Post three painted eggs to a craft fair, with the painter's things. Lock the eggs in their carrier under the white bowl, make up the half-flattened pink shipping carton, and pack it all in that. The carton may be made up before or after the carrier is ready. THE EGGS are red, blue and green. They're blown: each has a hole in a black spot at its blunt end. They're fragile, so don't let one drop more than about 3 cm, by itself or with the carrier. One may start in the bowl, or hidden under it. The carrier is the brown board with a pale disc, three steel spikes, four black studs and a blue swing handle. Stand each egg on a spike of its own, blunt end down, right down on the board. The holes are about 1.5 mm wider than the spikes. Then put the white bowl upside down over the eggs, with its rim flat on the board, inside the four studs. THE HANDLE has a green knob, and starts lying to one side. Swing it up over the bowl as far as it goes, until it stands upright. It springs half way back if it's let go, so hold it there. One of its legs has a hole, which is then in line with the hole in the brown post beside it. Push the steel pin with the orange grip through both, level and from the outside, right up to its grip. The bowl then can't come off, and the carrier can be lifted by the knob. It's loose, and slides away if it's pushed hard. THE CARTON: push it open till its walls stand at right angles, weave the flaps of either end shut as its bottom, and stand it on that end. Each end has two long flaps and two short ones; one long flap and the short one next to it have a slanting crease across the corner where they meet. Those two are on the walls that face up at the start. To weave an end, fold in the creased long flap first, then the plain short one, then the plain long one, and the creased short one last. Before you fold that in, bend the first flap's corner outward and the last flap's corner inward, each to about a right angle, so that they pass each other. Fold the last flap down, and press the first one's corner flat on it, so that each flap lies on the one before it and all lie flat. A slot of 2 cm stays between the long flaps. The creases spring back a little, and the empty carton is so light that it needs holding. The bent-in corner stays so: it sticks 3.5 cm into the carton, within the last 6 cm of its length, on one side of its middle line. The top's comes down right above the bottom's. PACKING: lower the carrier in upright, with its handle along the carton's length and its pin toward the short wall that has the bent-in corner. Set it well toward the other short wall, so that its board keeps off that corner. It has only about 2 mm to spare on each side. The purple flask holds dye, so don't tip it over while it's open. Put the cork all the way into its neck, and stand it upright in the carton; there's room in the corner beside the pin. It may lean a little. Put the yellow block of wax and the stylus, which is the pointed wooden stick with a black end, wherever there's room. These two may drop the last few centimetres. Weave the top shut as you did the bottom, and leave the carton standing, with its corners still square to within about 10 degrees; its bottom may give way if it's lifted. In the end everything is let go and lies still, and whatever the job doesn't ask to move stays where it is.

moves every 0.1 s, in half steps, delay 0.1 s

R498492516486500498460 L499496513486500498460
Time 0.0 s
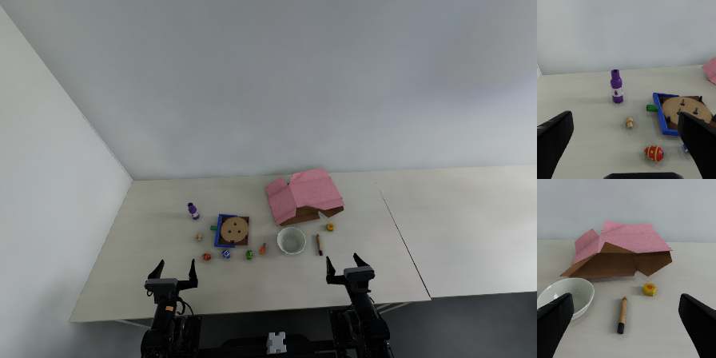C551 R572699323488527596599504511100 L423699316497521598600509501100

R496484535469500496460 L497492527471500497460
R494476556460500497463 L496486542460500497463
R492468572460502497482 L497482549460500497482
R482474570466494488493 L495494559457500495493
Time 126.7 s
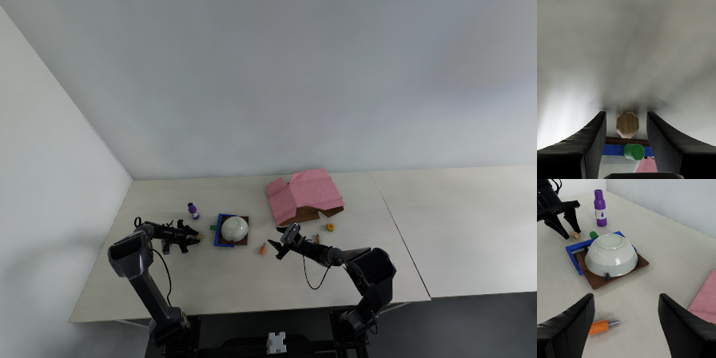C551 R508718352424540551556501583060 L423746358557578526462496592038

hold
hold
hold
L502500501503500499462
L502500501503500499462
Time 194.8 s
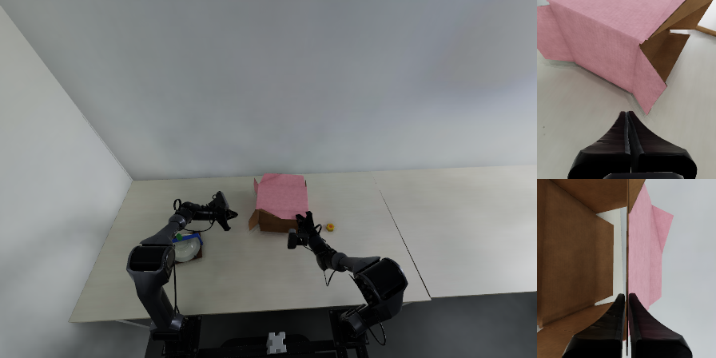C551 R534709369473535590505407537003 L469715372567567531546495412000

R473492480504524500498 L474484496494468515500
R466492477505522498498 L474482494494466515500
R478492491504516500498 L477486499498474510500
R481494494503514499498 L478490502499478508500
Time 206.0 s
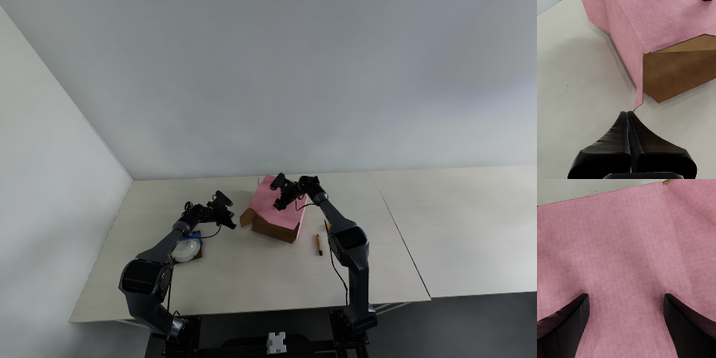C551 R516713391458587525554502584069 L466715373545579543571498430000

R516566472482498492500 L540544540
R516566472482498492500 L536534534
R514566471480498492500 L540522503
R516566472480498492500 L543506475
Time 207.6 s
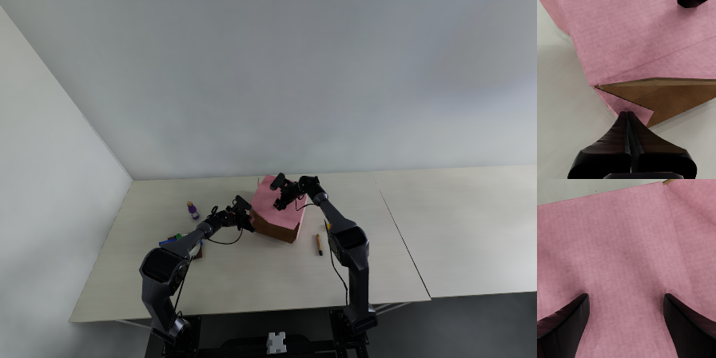C551 R516713391458587525554502584069 L485721372545578544572498430000

R513566473482498492500 L525508502
R514566471480498492500 L521508502
R514566471480498492500 L513506501
R514566471482498492500 L509506499
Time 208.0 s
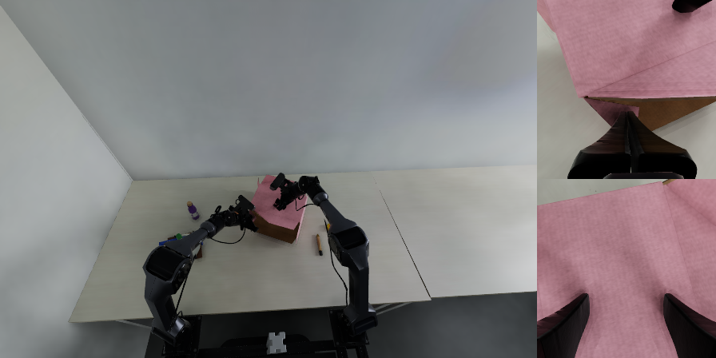C551 R517713391458587525554502584069 L487722373546578544571497430000

R513566473482498492500 L505504498
R513566473482498492500 L505504498
R514566471480498492500 L505504498
R514566471480498492500 L505504498
R514566471482498492500 L505504498
R513564473482498492500 L505504498
R513566473482498492500 L503504499
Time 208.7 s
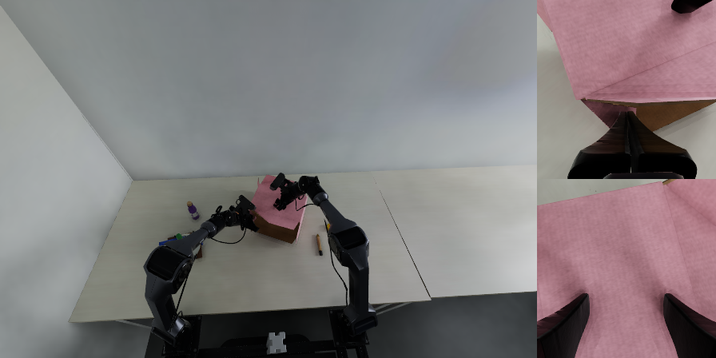C551 R517713391458587525554502584069 L488722373546578544571498430000

R514566471480498492500
R514566471480498492500
R514566471480498492500
R513564473482498492500 L492462477
R513564473482498492500 L482424454
R515566474482498492500 L482406465500504500500
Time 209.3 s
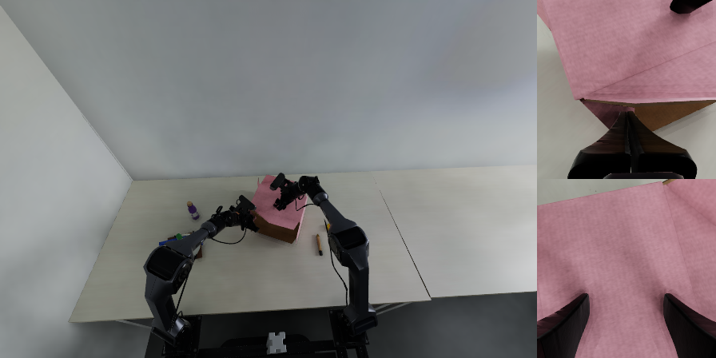C551 R516713391458587525554502584069 L487720372545578544571498430000

R513566473482498492500 L486410486498506499500
R513566473482498492500 L502438512
R514566471480498492500 L509458521
R514566471480498492500 L512474522
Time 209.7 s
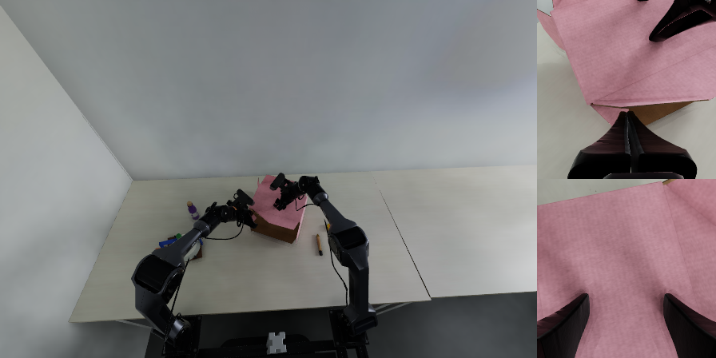C551 R516713391458587525554502584069 L487706371547577543569498428000

R514566471480498492500 L510490513
R513566473482498492500 L512492512
R513564473482498492500 L512492512
R513566473482498492500 L514490512
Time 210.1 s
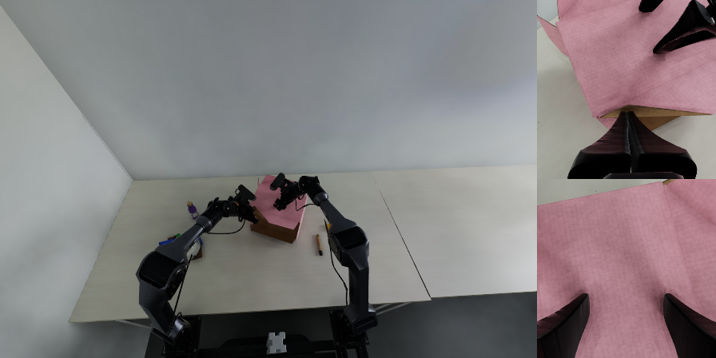C551 R517713391458587525554502584069 L489706374546578542570498428000

R514566471480498492500 L514490512
R514566471480498492500 L514490512
R514566471480498492500 L515490511
R513564473482498492500 L512492507
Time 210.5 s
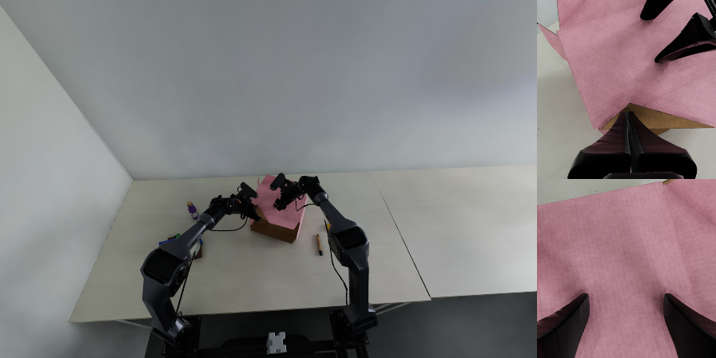C551 R517713391458587525554502584069 L490705376546578543570498428000

R513566473482498492500 L508494501
R513566473482498492500 L505496498
R513566473482498492500 L504496495
R514566471480498492500 L503496497
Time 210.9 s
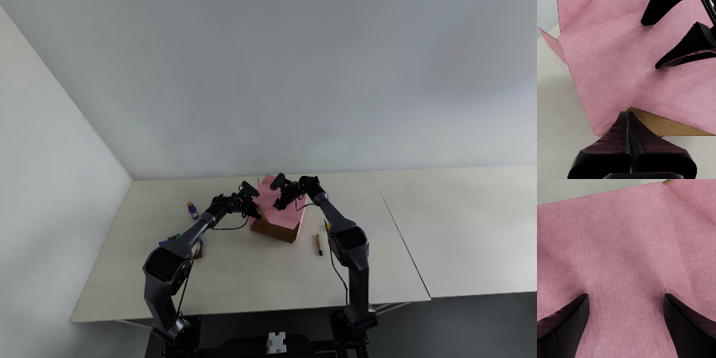C551 R517713391458587525554502584069 L491705377546578543570498428000

R514566471480498492500 L503496497
R514566471482498492500 L504498495
R513564473482498492500 L502496494
R513566473482498492500 L502498494
R514566471480498492500 L502498494
R514566471480498492500 L502496496
R514566471482498492500 L502498494
R513566473482498492500 L502498494
R513566473482498492500 L502498494
R514566471480498492500 L502498494
R514566471480498492500 L502498494
R514566471482498492500 L502498496
R515564474482498492500 L502498496
R513566473482498492500 L502498496
R514566471480498492500 L502498496
R514566471480498492500 L502498496
R514566471482498492500 L502498496
R513566473482498492500 L502498496
R513566473482498492500
R514566471480498492500
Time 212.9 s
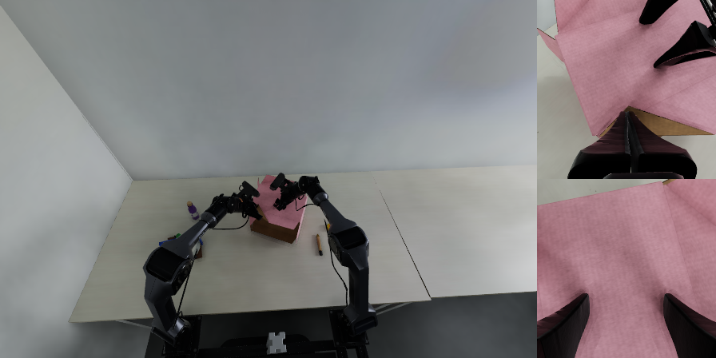C551 R517713391458587525554502584069 L492705377546578542569498428000

R514566471480498492500
R514566471482498492500 L495474476503494499500
R513566473482498492500 L490450450503490497500
R513566473482498492500 L516458446506482496500
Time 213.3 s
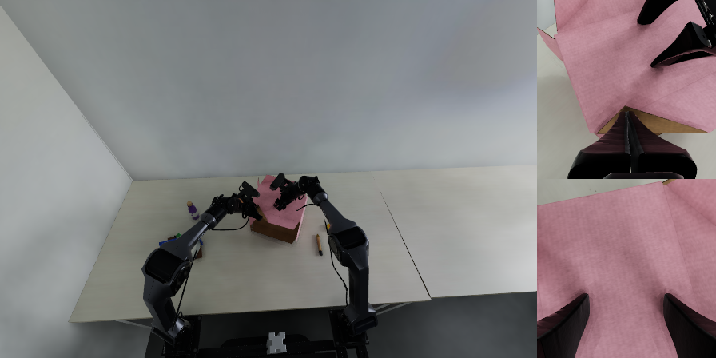C551 R517713391458587525554502584069 L492702373546577543571497430000

R514566471480498492500 L544476456509478495500
R514566471480498492500 L561498469510476496500
R514566471482498492500 L569504474511474494500
R513564473482498492500 L571500475512474492500
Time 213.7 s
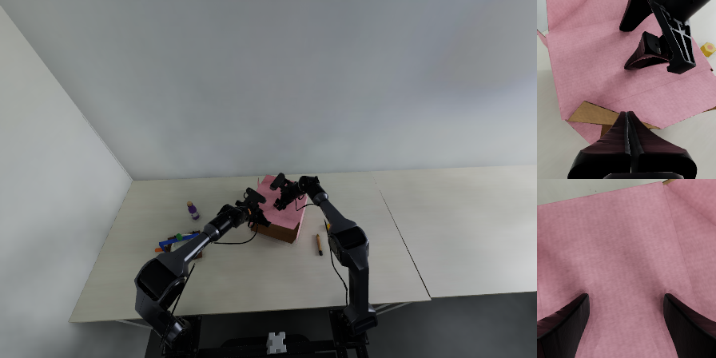C551 R517713391458587525554502584069 L499699366542575550578498437000

R513566473482498492500 L561500482511478494500
R514566471480498492500 L562506480509478493500
R514566471480498492500 L567508480509476495500
R514566471480498492500 L571506480509474493500
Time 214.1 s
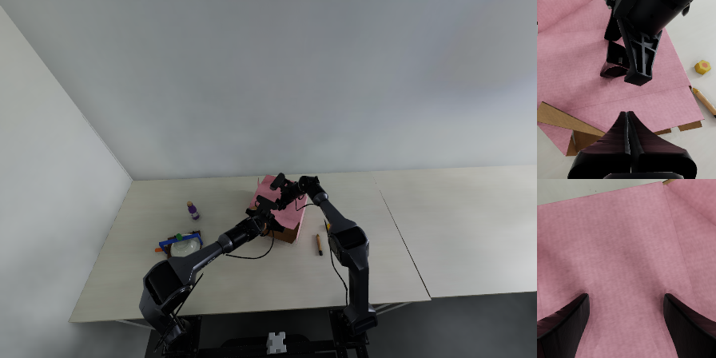C551 R517713391458587525554502584069 L512699360537570560586498449000

R513566473482498492500 L572516493509476495500
R514564476482498492500 L570528508510476496500
R515566474482498492500 L557532515507480499500
R513566473482498492500 L529546503504488500500
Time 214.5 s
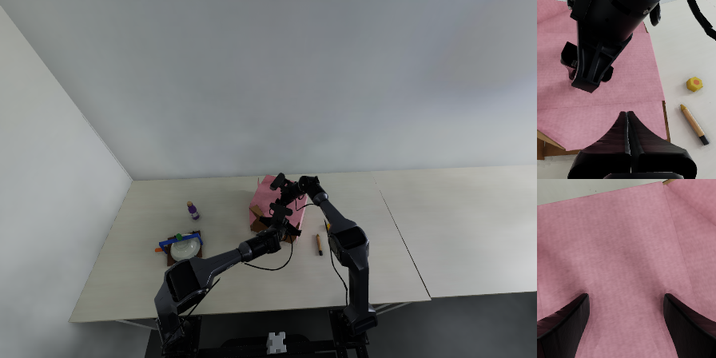C551 R517713391458587525554502584069 L523701359532567567591497459000

R513566473482498492500 L506556492504494502500
R514566471480498492500 L494570493
R514566471480498492500 L497580497
R513566473482498492500 L502560501
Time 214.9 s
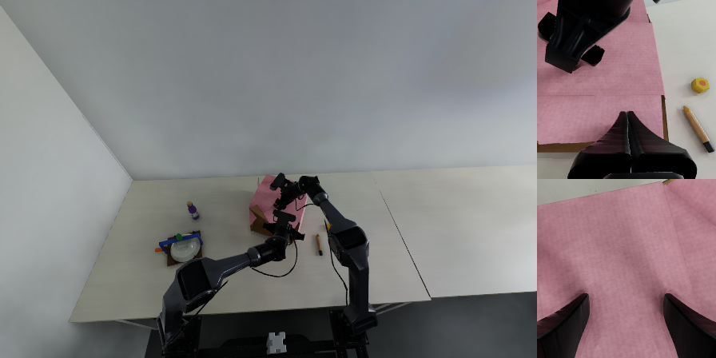C551 R517713391458587525554502584069 L525709358529565570593497464000

R513566473482498492500 L506552511
R513566473482498492500 L508550518
R514566471480498492500 L506554522
R514566471480498492500 L503542519
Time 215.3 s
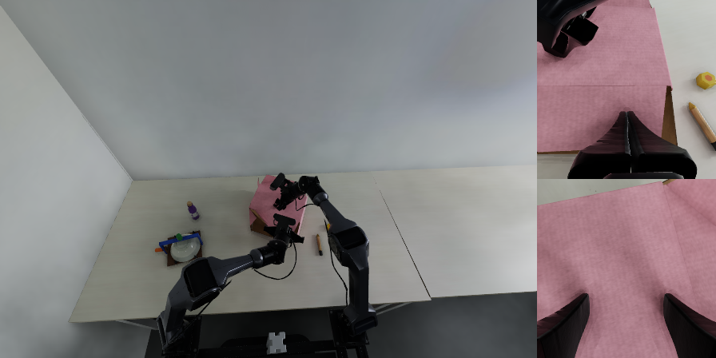C551 R517713391458587525554502584069 L526715359530565570593497463000

R514566471482498492500 L504532521
R513564473482498492500 L505526526
R513566473482498492500 L506524526
R514566471480498492500 L507522525
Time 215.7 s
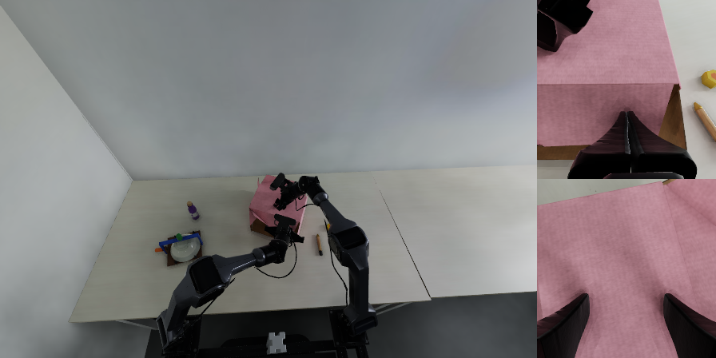C551 R517713391458587525554502584069 L526719361529565570593497464000

R514566471480498492500 L505518524
R514566471480498492500 L507518525
R513566473482498492500 L506518526
R515564474482498492500 L506516522
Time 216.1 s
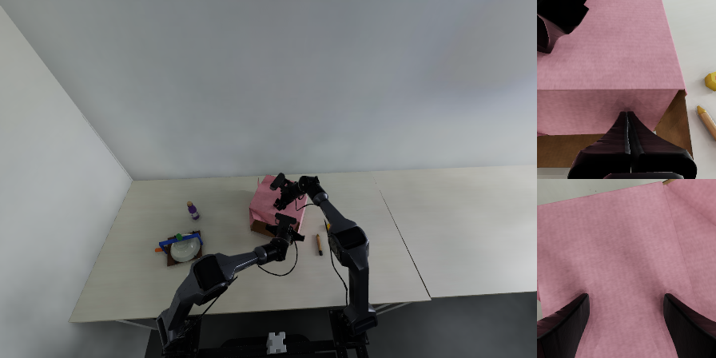C551 R517713391458587525554502584069 L527721363529565570593497464000

R515566474482498492500 L504512517
R513566473482498492500 L502512512
R513566473482498492500 L502510512
R514566471480498492500 L502512512
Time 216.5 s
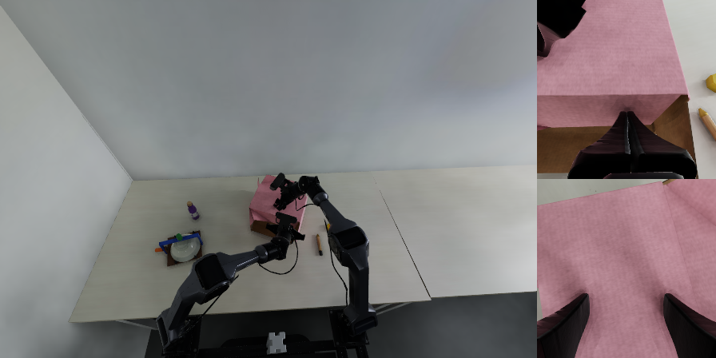C551 R517713391458587525554502584069 L528721364529565570593497464000

R514566471480498492500 L500510511
R514566471482498492500 L500510511
R513566473482498492500 L500510511
R513566473482498492500 L500510511
R514566471480498492500 L500510511
R514566471480498492500 L501510509
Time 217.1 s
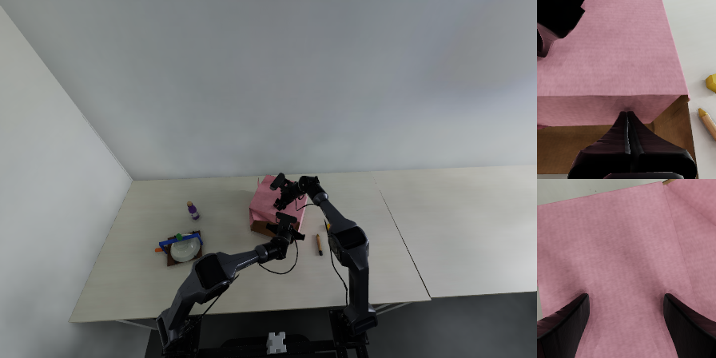C551 R517713391458587525554502584069 L528722364530565570593497463000

R514566471482498492500 L500508506
R513566473482498492500 L498502506
R513566473482498492500 L497498503
R514566471480498492500 L497496503
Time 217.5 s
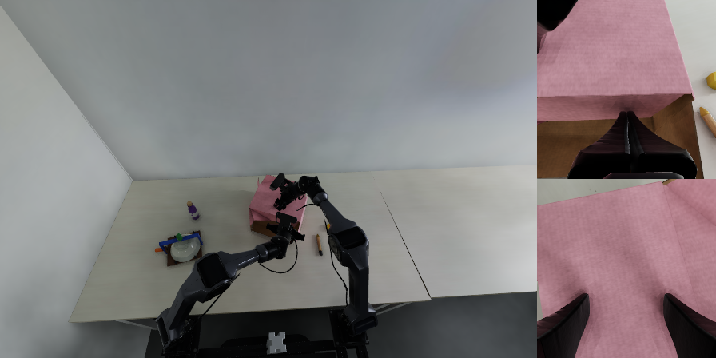C551 R517713391458587525554502584069 L528723365530566569593497462000

R514566471480498492500 L497496503
R514566471480498492500 L497496503
R513566473482498492500 L497496503
R515564474482498492500 L497496503
R513564473482498492500 L497496503
R514566471480498492500 L497496503
R513566473482498492500 L497496503
R513566473482498492500 L497496503
R513566473482498492500 L497496503
R514566471480498492500 L497496503
R514566471480498492500 L497496503
R513566473482498492500 L487490475
R513566473482498492500 L476484449
R513566473482498492500 L467482432
R514566471480498492500 L469486418501496498500
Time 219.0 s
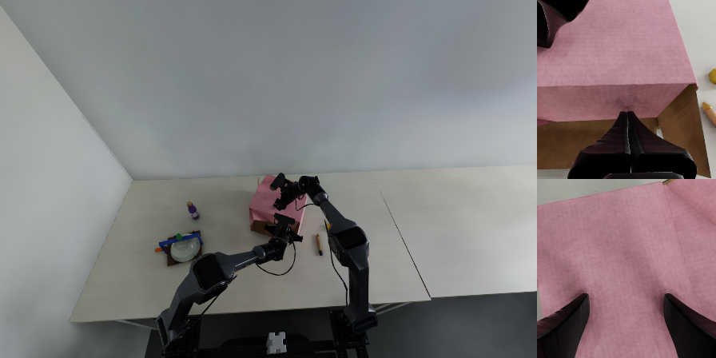C551 R517713391458587525554502584069 L525723362530566569593498462000

R514566471480498492500 L469494413500494500500
R513566473482498492500 L466498415500492500500
R513566473482498492500 L495502422500488500500
R513566473482498492500 L525502428501484498500
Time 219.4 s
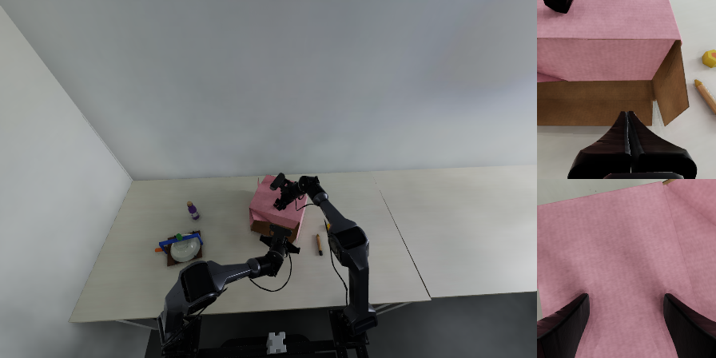C551 R517713391458587525554502584069 L521722348528566570594498465000

R514566471480498492500 L537502442501484498500
R514566471480498492500 L552506469498486499500
R514566471480498492500 L562508496498488499500
R513566473482498492500 L565508510497488501500
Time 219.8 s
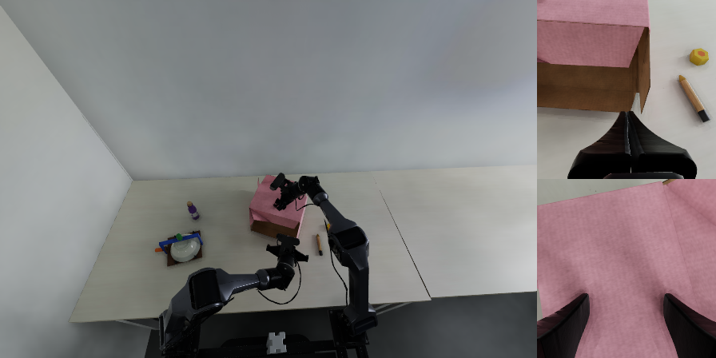C551 R517713391458587525554502584069 L529721342525564572595497470000

R513564475482498492500 L556506527497492501500
R513566473482498492500 L546506545498496504500
R514566471480498492500 L536504554
R513566473482498492500 L497506544
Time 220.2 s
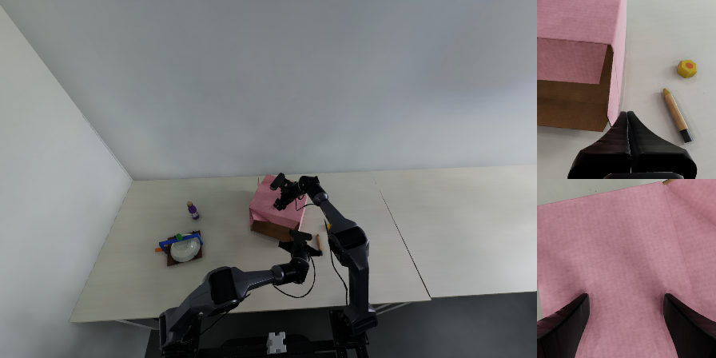C551 R517713391458587525554502584069 L540722348524564573596496472000

R514566471482498492500 L463508528498496504500
R513566473482498492500 L447510519
R514566471480498492500 L447506519
R514566471480498492500 L456500527
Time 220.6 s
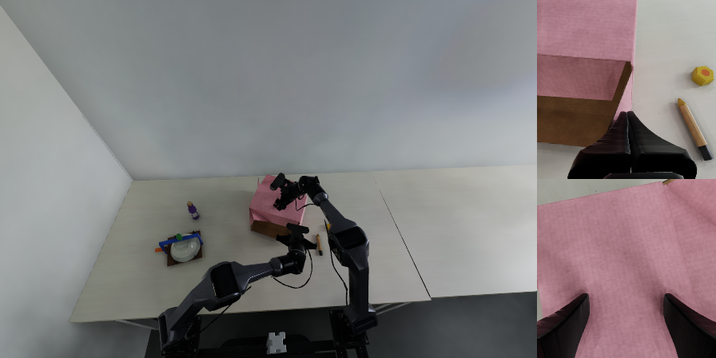C551 R517713391458587525554502584069 L536723354522565573596498473000

R514566471480498492500 L460498533
R513566473482498492500 L467498534
R515564474482498492500 L475498520
R513564473482498492500 L480496518
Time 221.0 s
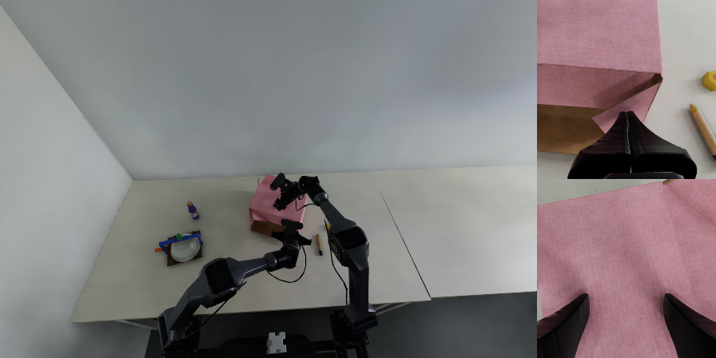C551 R517713391458587525554502584069 L532724359523565572596497473000

R514566471480498492500 L484494517
R513566473482498492500 L487494521
R513566473482498492500 L486494522
R513566473482498492500 L487494525
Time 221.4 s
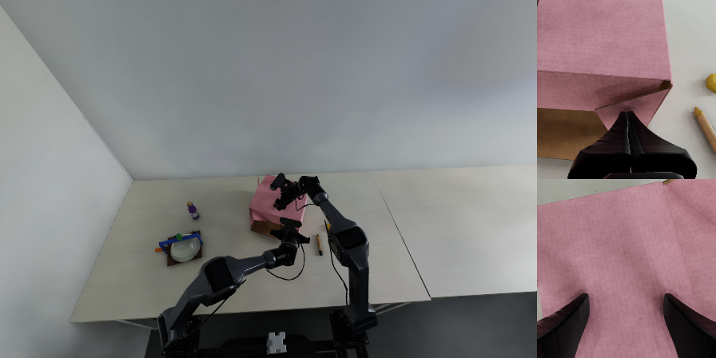C551 R517713391458587525554502584069 L531724361523565572596497472000

R514566471480498492500 L487496525
R514566471480498492500 L490496520
R514566471480498492500 L490498513
R513566473482498492500 L492498510
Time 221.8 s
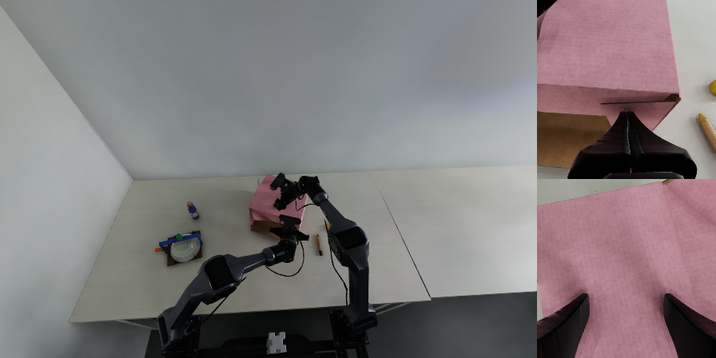C551 R517713391458587525554502584069 L530723363523565572596497472000

R513566473482498492500 L492498510
R513566473482498492500 L490498509
R514566471480498492500 L490500509
R514566471480496492500 L490500509
R514566471480496492500 L490500509
R513566473482498492500 L490500509
R513564473482498492500 L490500509
R513566473482498492500 L491498507
R514566471482496492500 L493498506
R514566471482496492500 L497500503
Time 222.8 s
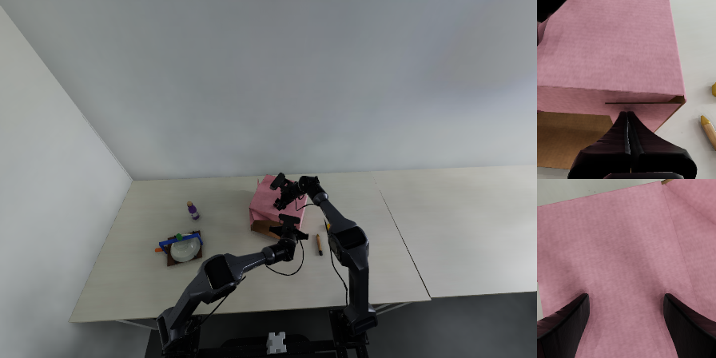C551 R517713392458587525555502584069 L530723364522565572596497473000

R514566471480496492500
R514566471480496492500
R514566471480496492500 L491498470496500500500
R514566471482498492500 L486498440492504503500
R514566471482498492500 L483498421490506504500
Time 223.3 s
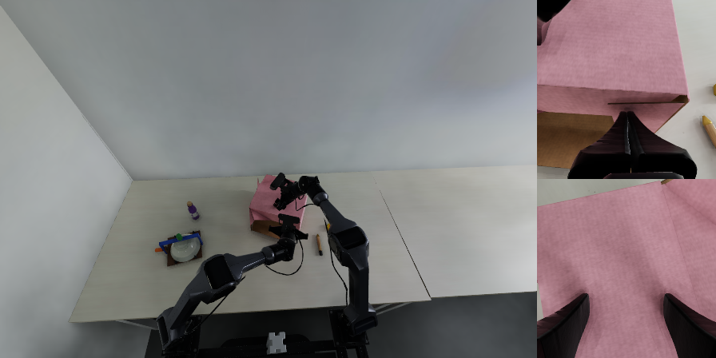C551 R517713392458587526555502584069 L528723364522566572596498473000

R514566471482498492500 L500516411480512502500
R515566469480496492500 L516536405471520501500
R515566469480496492500 L519538421473522502500
R515566469480496492500 L530540417470526499500
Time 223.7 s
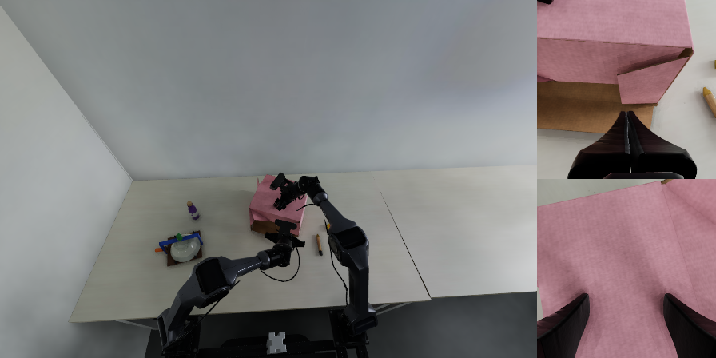C551 R517713392458587526555502584069 L525728353522575562595497469000

R516566472482498492500 L535538411469530496500
R515566474482498492500 L533530421474526494500
R516566472482498492500 L539528417474528489500
R515566469480496492500 L546524411474530485500
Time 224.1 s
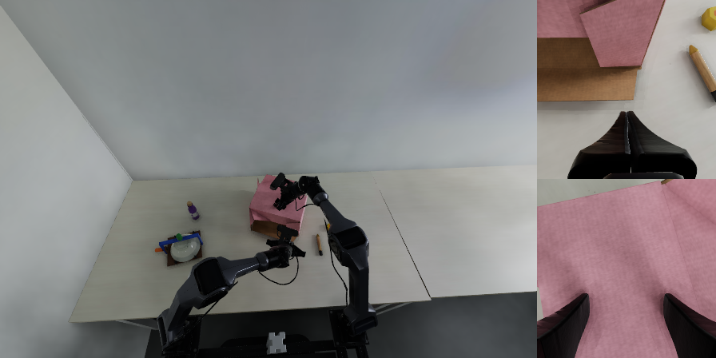C551 R517713392458587526555502584069 L528733344529582550592492461000

R515566469480496492500 L541516422478528486500
R515566469480496492500 L549510423481526477500
R515566474482498492500 L556504422485528468500
R515566474482498492500 L562496435493524458500
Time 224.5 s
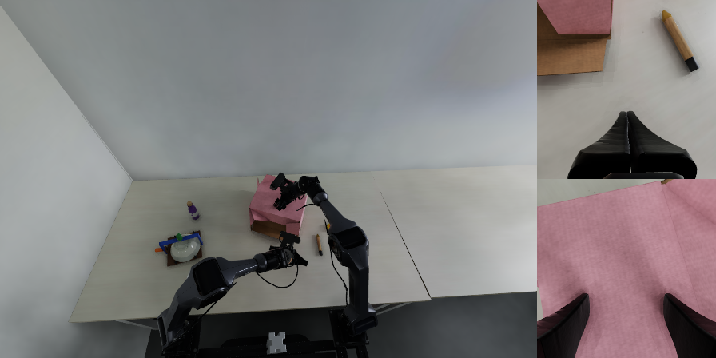C551 R517713392458587526555502584069 L533737334541584535585479451000

R516566472482496492500 L563488448501518451500
R514566471480496492500 L556480465509512447500
R514566471480496492500 L549474470511510446500
R516566472480498492500 L528472494520500452500
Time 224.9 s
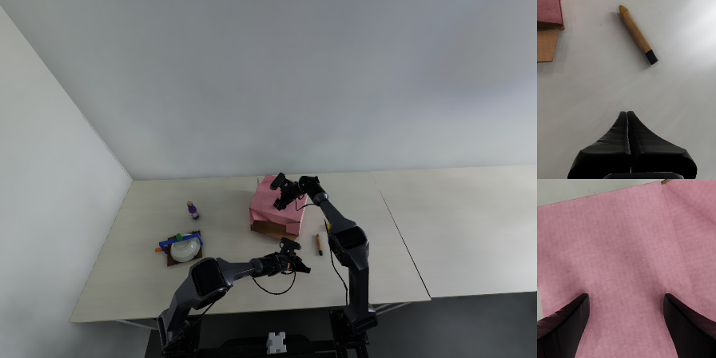C551 R517713392458587526555502584069 L542738328565570530571458444000

R516566472482498492500 L509474515528490459500
R513566473482498492500 L479484539533478477500
R514566471482496492500 L458496554535472493500
R515566469480496492500 L463502537525478502500
